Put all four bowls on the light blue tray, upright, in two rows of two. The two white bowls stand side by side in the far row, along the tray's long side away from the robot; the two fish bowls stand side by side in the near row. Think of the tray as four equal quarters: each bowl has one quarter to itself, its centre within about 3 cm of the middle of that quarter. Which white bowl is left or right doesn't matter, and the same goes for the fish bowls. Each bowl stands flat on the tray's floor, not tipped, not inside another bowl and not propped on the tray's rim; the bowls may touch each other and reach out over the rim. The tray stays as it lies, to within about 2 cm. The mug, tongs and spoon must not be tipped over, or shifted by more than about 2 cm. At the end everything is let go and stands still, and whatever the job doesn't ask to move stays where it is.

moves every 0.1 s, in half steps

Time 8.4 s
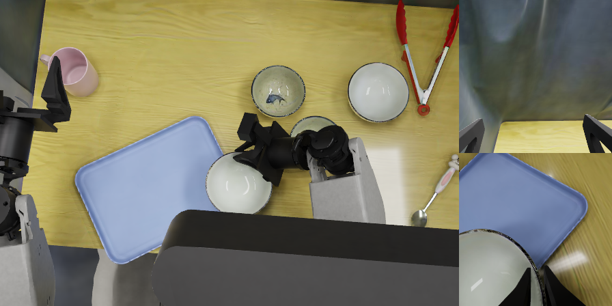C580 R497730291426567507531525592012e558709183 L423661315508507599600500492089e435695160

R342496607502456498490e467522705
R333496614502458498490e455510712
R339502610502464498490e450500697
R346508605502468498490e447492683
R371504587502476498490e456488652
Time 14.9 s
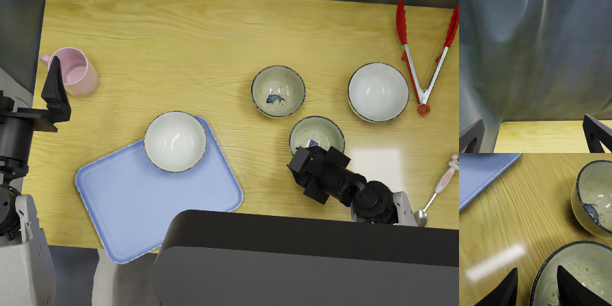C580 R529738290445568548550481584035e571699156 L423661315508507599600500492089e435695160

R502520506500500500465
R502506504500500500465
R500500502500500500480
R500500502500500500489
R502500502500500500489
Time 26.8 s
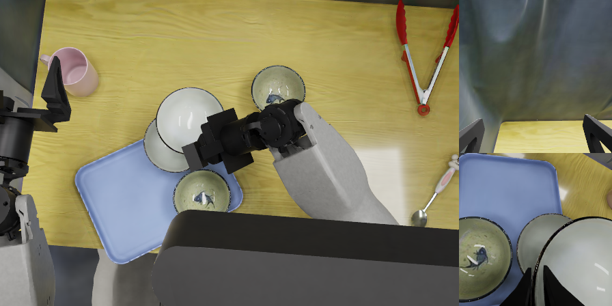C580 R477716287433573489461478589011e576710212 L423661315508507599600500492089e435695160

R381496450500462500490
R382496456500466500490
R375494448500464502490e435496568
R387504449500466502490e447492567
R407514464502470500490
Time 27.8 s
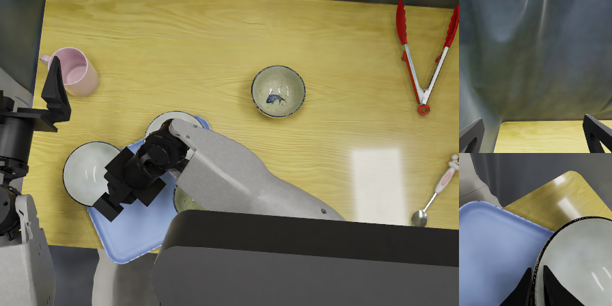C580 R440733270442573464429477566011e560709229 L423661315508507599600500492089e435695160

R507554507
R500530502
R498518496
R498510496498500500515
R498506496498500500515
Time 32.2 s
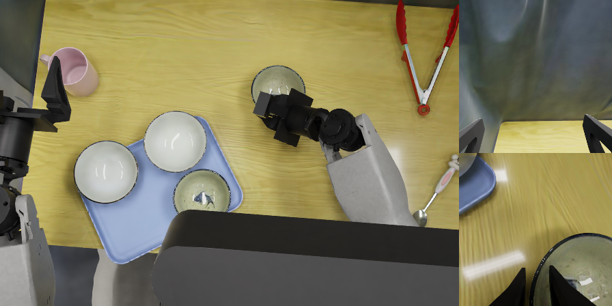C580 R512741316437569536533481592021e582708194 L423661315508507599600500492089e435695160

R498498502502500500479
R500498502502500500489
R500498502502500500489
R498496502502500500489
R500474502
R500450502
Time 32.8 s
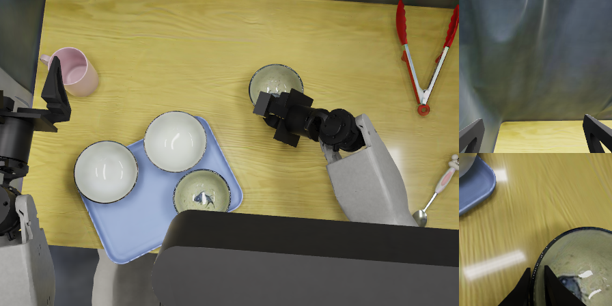C580 R512739316438569536534482592012e582708195 L423661315508507599600500492089e435695160

R498414500
R500390506
R503394510
R503410512
R502452506e495502514
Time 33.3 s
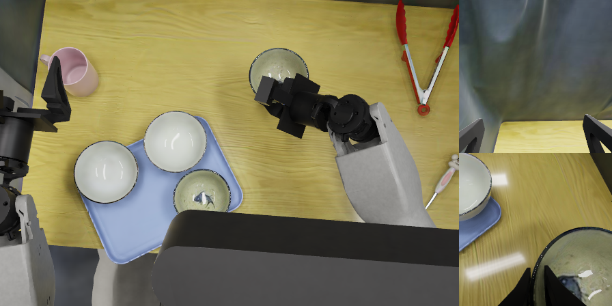C580 R512718316437569536533482592012e585708199 L423661315508507599600500492089e435695160

R502480502e490502503
R500496502
R496498498
R496498498
R498498500
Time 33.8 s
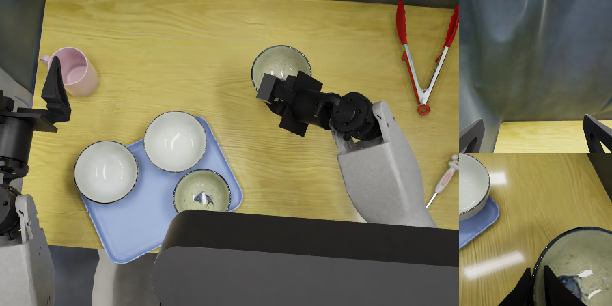C580 R512717316438569537534481592012e584708199 L423661315508507599600500492089e435695160

R498498500
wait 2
R492498499500492500490
R482498496500486500490
R461496493500470500490
R449496492500456500490
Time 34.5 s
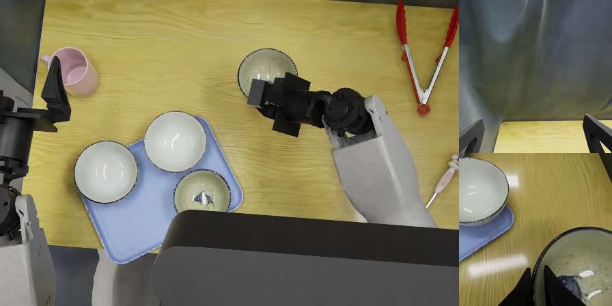C580 R505717313432569525518482597012e585708204 L423661315508507599600500492089e435695160

R443494495502450500490
R444492501504450500490
R443494489502452500490
R440494477502452500490
R438492457502454500490
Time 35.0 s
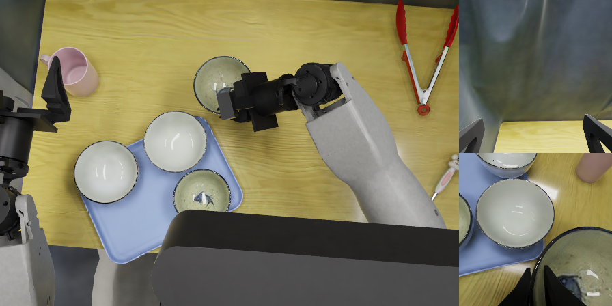C580 R490717307428569493473482595012e586707221 L423661315508507599600500492089e435695160

R439494445500458500490
R442492429500460502490
R443496416500462502490
R443496398500464500490e509496513
R442494386500466502490e513494513
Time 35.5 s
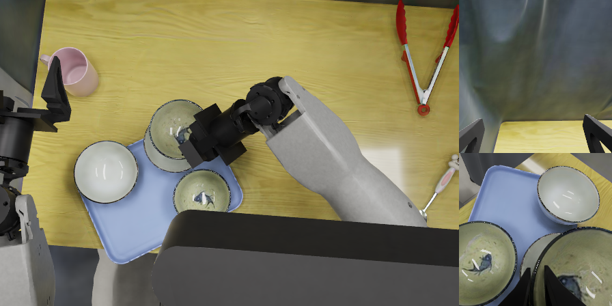C580 R474717284435569468442482579012e583707226 L423661315508507599600500492089e435695160

R448490386500468502490
R455494393502470500490
R450498386500468500490
R442494378500466502490e486498519
R447502396500470502490e490496529
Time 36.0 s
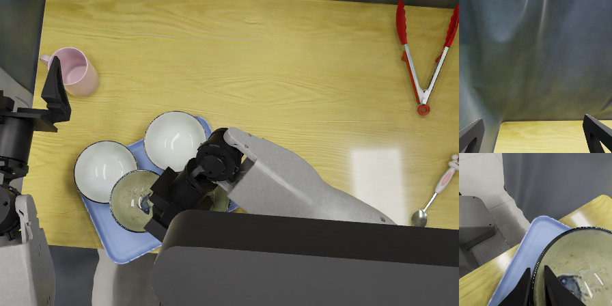C580 R461718252447568449421482558012e581707227 L423661315508507599600500492089e435695160

R461514419500476500490
R475536462502488500490
R481558465500490500490e500498506
R492576481e513496507
R502584498
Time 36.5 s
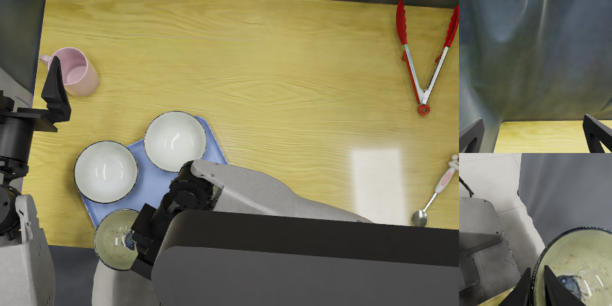C580 R455730241453568444414481548012e579707229 L423661315508507599600500492089e435695160

R505566516
R504546506
R500526498
R498518496
R500510496500502500514
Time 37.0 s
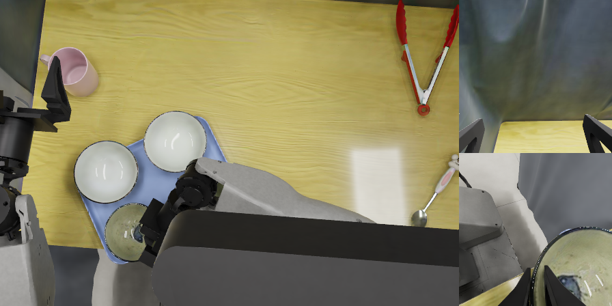C580 R457739244453569445415481549013e581707228 L423661315508507599600500492089e435695160

R498504498500502500514
R500502498498500500512
R502504498
hold
R502504498
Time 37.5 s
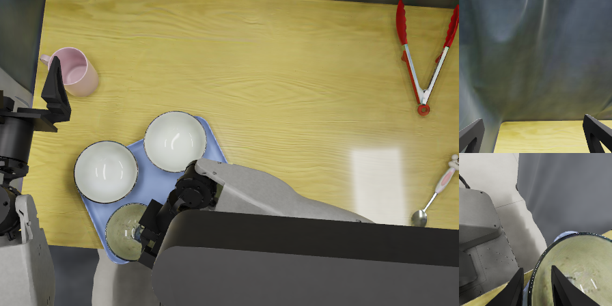C580 R456738243453569445415480549025e581707228 L423661315508507599600500492089e435695160

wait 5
R502480498
R506458498
R512430499502502502500
R518414501
R543422512502512500526
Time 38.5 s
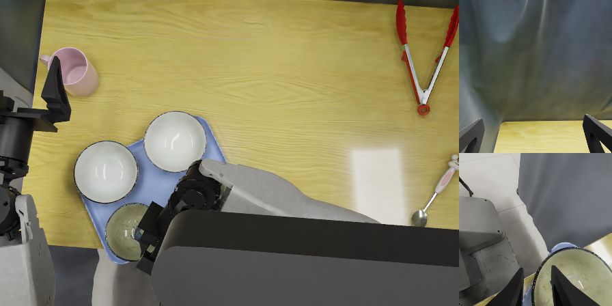C580 R459725242452568445416481551031e584706228 L423661315508507599600500492089e435695160

R561436529502522500526
R563462529500522500514e576478498
R549482516500516500500e564480499
R529498506500506498500
R509498507
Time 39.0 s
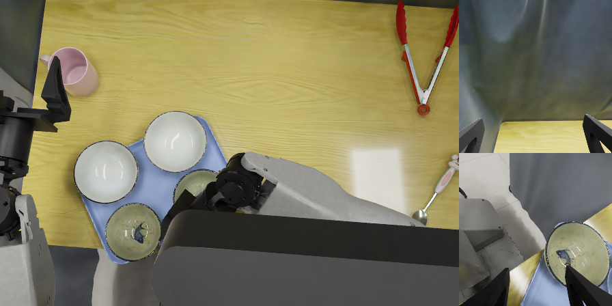C580 R470718246446569452423482561050e596702228 L423661315508507599600500492089e435695160

R498498504
R498498502
hold
hold
hold
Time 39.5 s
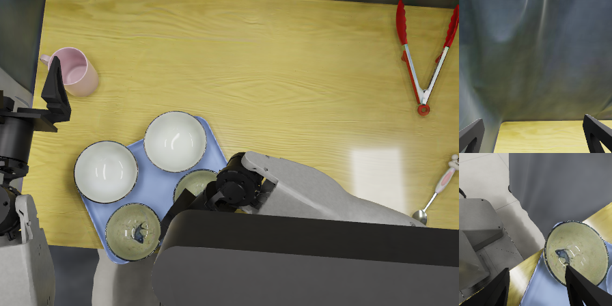C580 R470717247445569452423481561050e596702228 L423661315508507599600500492089e435695160

hold
hold
hold
hold
hold
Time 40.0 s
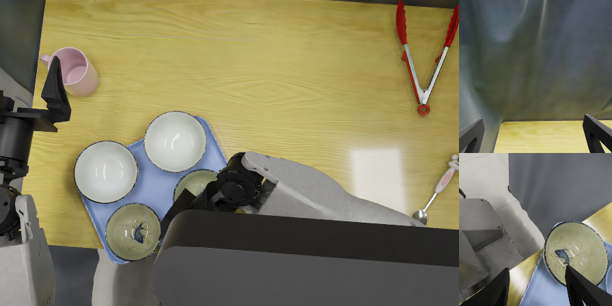C580 R470717247445569452423481561050e596702228 L423661315508507599600500492089e435695160

hold
hold
hold
hold
hold
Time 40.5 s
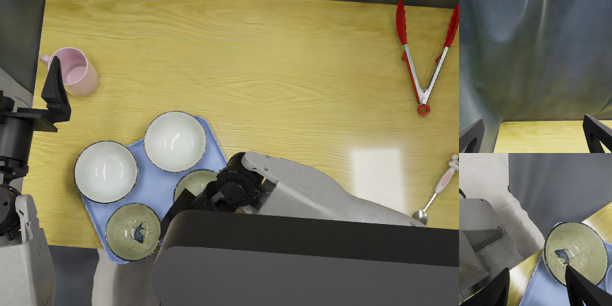C580 R470717247445569452423481561050e596702228 L423661315508507599600500492089e435695160

done
